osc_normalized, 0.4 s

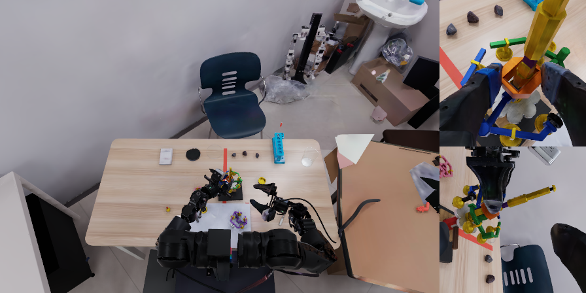R 271 -110 207, 44 90 -8, 39 -11 91, 80. L 367 -12 155, 66 -65 -38, -66 -74 14, 32. Camera -139 9 1249, 53 2 -85, 1 -100 -2

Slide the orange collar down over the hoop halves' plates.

[0.000, 0.000, 0.000, 0.000, 0.000, 0.000, -0.77, 0.007, -0.009, 0.047, 0.183, 0.003, 0.004, 1.00]
